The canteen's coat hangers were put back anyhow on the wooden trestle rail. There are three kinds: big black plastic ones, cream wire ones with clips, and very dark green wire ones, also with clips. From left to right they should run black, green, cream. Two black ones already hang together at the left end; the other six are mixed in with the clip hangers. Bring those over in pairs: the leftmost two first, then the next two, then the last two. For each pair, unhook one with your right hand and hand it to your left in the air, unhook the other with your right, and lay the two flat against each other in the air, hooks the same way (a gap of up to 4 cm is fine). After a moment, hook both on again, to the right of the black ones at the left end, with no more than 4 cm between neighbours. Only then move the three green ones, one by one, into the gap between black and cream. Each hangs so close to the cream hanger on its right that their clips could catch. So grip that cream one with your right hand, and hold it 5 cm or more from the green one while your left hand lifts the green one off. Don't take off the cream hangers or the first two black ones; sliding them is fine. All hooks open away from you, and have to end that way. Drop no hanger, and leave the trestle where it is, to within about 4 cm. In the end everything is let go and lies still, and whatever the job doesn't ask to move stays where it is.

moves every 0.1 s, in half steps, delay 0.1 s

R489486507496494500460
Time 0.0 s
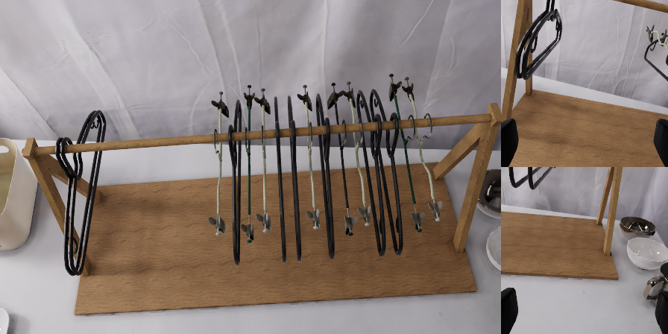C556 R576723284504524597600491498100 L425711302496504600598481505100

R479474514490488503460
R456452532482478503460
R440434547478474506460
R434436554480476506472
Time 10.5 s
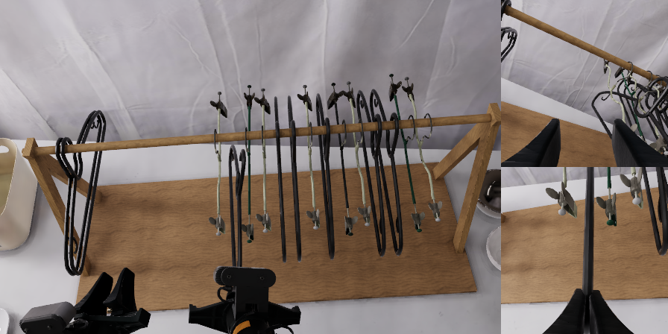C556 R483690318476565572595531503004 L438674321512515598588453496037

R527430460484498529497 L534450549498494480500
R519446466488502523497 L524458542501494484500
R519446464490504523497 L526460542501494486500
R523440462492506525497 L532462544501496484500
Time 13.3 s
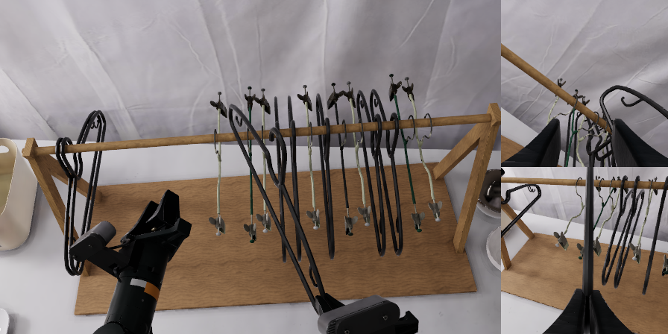C556 R512662303461543582592513537004 L456659340511511599573431499037

R471520561525492460497
R467518565527492458497
R462518569526494456497
R458512572528494455497
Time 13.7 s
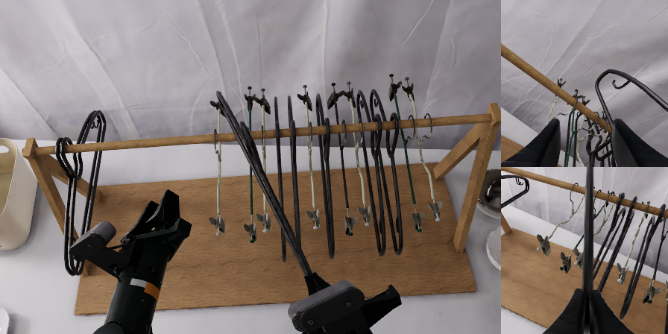C556 R509665311468540586591488539004 L456659340511511599573431499037

R452510576528494455497
R448508579528494455497
R442508579529496457497
R438508577527498458497
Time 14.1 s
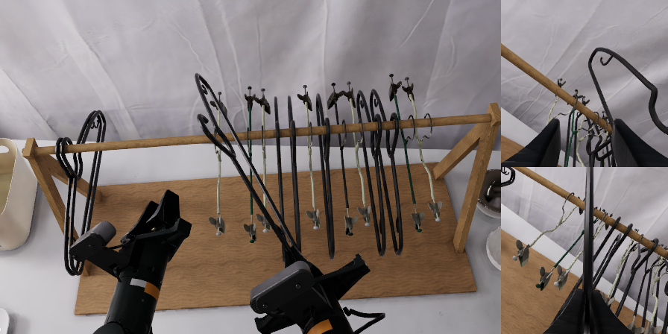C556 R503666323475534591584461537004 L456659340511511599573431499037

R451508558519498468497
R454508552516498473497
R460508549514500479497
R462508547514502481497
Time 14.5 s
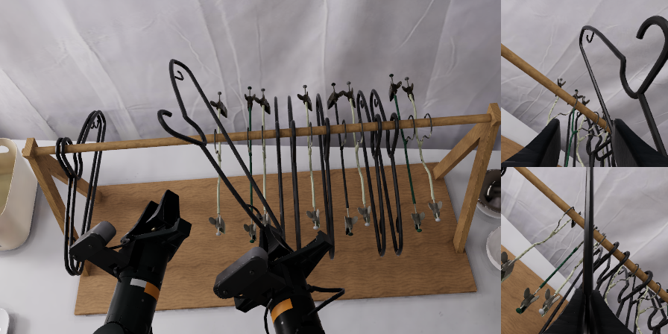C556 R494666332480527594575442533004 L456659340511511599573431499037

R467510543512502481497
R479512532509502485497
R484512527505502488497
R486512525505502490497
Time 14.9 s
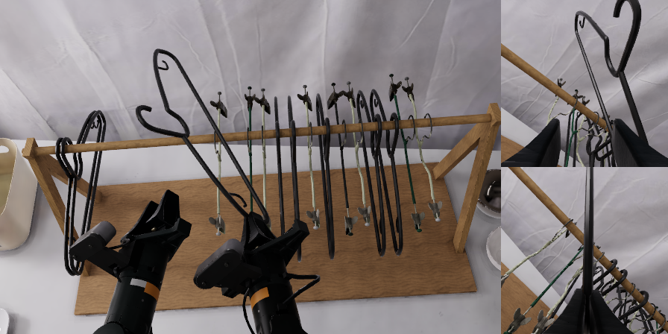C556 R489667337482522596569434528004 L456659340511511599573431499037

R486512525505502492497
R488512525503504492497
R488512523503504492497
R490512523503502492497
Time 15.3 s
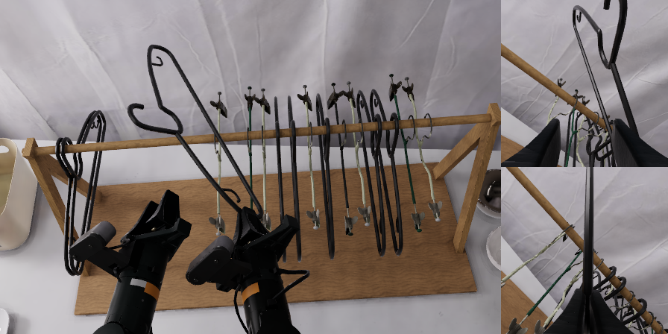C556 R486667339483520597567431526004 L456659340511511599573431499037

R492514521503502492497
R493514517501502494497
R495512514
R499510510
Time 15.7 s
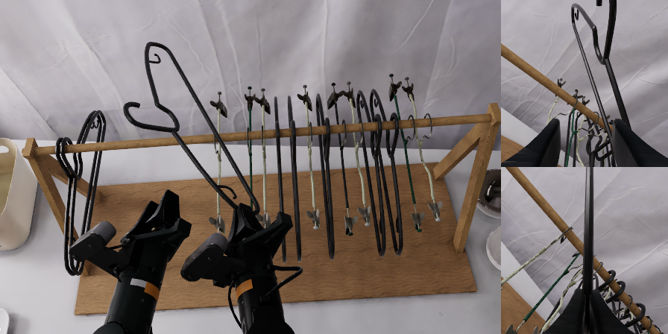C556 R485667341484519597566429525004 L456659340511511599573431499037

R501510510
R501512510
R501512510
R501510508
R500506506
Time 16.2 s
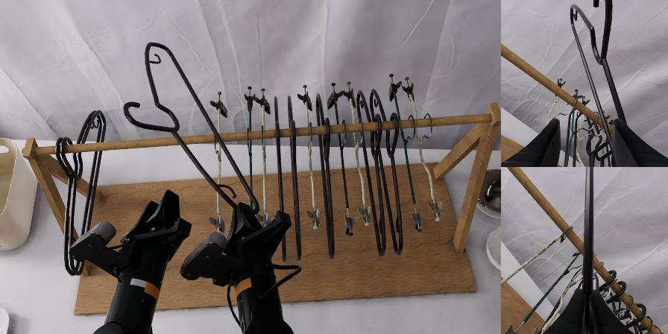C556 R485668342485519597565428524004 L456659340511511599573431499037

hold
hold
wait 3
L499492508496496496500
L497484516492492495500
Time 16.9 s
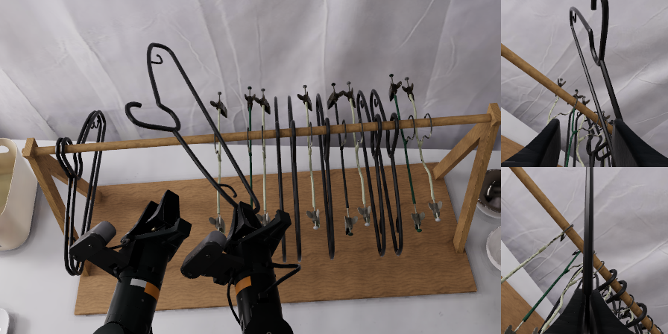C556 R485669342485519597565428524004 L456659340511511599573431500037

L498474526487488493500
L497470530483488489500
L505474532477492490500
L512480529475496490500
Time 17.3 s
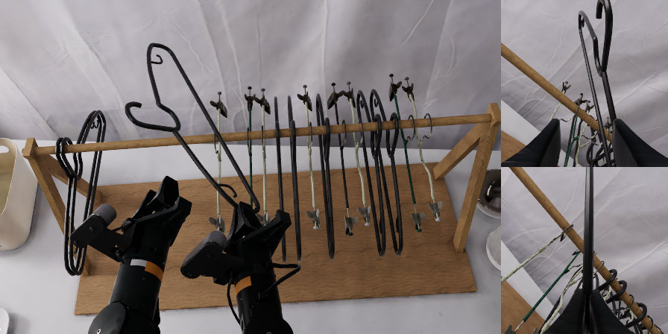C556 R485669342485519597565428524004 L456656345506519598570429509037

L522486528473502490500
L530490528473506490500
L539498535475512492500
L542502541479514494500
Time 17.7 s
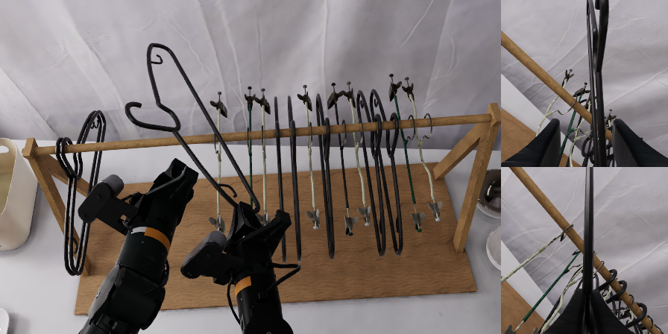C556 R485669342485519597565428524004 L461654351508534594566428521037

L533502531488512495500
L521504530494508497500
L508502529
L505500532
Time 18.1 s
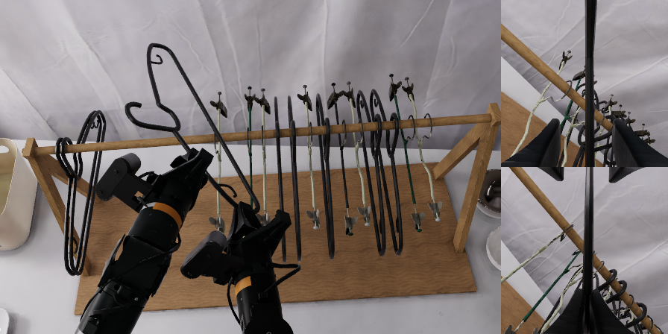C556 R485669342485519597565428524004 L465657357512542590566429524037

L504496528
L506490522506502498500
L505486518508502497500
L505486518508502495500
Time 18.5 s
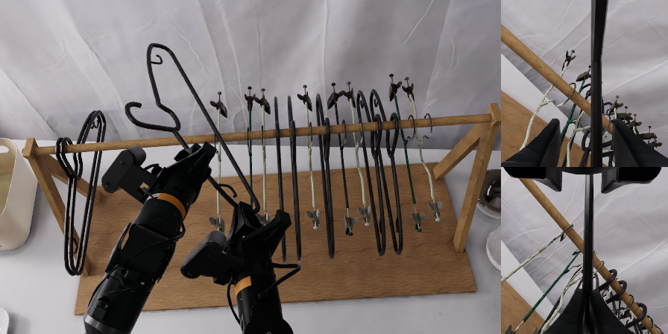C556 R485669342485519597565428524004 L465660360512543590567430525037

L504486520508502495500
L502486520506500496500
L503486518506502496500
L503482510506502496480
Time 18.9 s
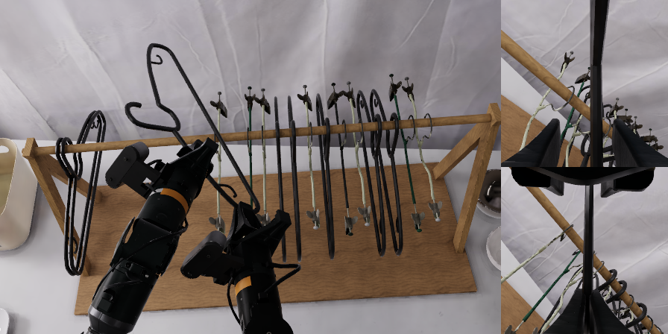C556 R485669342485519597565428524004 L466661363512542590566429524037

L502482506506502498480
L502480504506502498489
L502480502506502498500
L502480502506502498500
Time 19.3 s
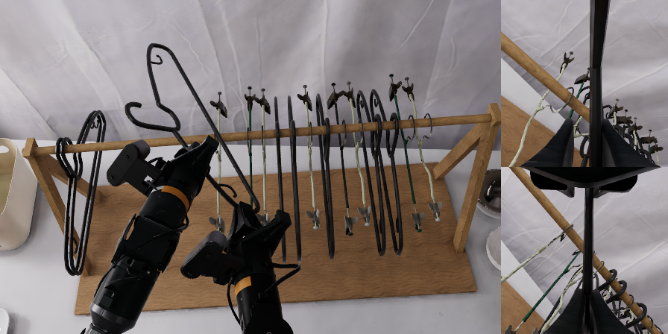C556 R485669342485519597565428524004 L466661364512542590566429524018

L502480502506502498500
L502484502506502498483
L500490500504502498483
L500494500502500498495
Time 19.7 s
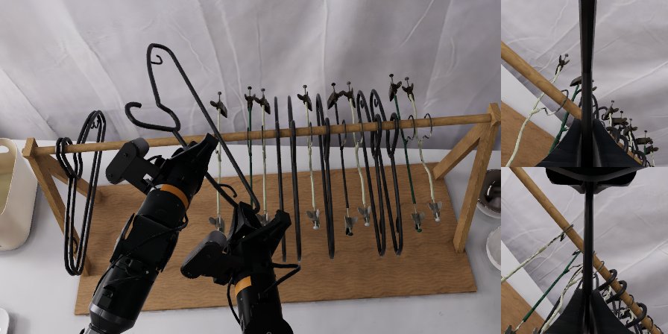C556 R485669342485519597565428524004 L466659364513540591566428523005

hold
hold
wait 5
R500500498500500500523
R500500498500500500523
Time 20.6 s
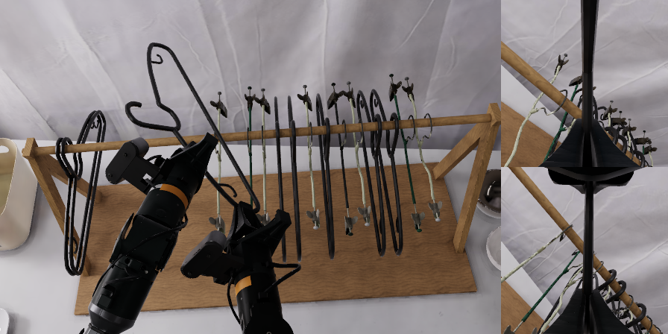C556 R485668342485519597565428524007 L466659364513540591565428523003

R500500498500500500516
hold
hold
hold
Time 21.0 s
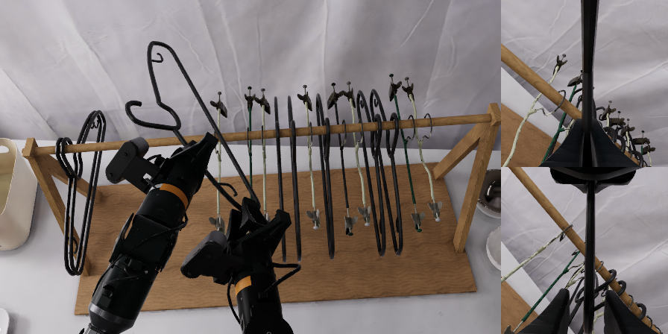C556 R485668342485519597565428524025 L466659364513540591565427522003

hold
R502498478
R506494455
R521496438498500504500
R532498431497502508500
R544522454490508523500
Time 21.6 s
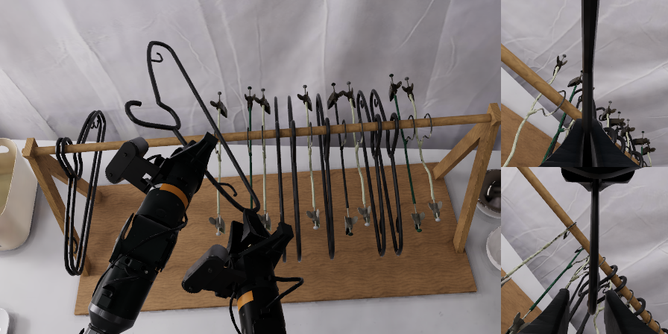C556 R487668334484520597565429525025 L466659364513540591565427522003

R546544476485512533500
R539560491481516540500
R534566499479518542500
R530566501481520542500
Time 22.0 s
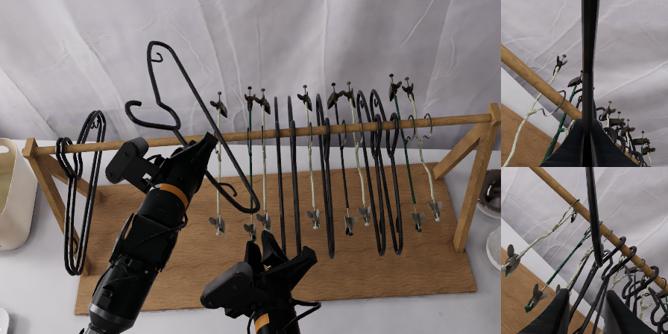C556 R493677330486525596579444526025 L466659364513540591565427522003

R528568500481522542500
R524568498482524544500
R524568498482524544500
R524570498481526542500
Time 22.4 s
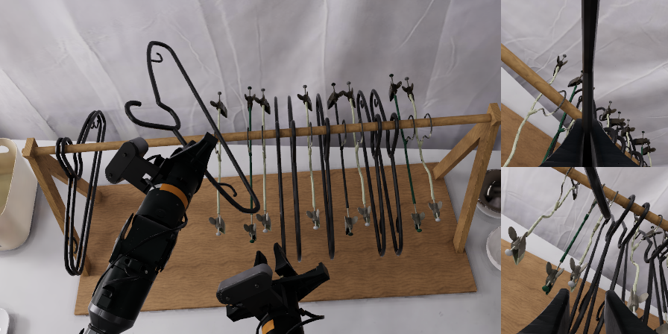C556 R495686330489531595590464522025 L466659364513540591565428522003

R522570498481526536500
R518556500486520525500
R516552501488518521500
R516548501489516517500
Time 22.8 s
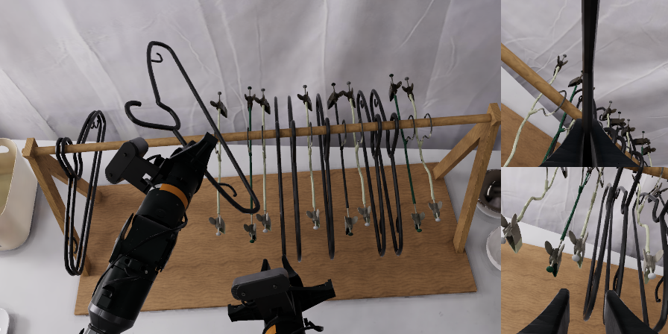C556 R497694329493537593598484514025 L466659364513540591565428522003

R516544501489516515500
R514540501491514511500
R514534503493512509500
R514532503493512507500
